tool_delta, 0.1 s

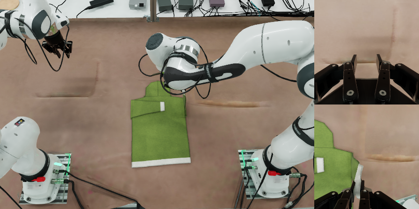R 129 914 547, 38 93 5, 93 -38 2, 13. L -455 914 734, 1 100 -1, 100 -1 0, 42. Camera 1125, 1 89 45, 100 -1 0

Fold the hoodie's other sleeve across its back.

R499449493492496498487 L500500500500500500501
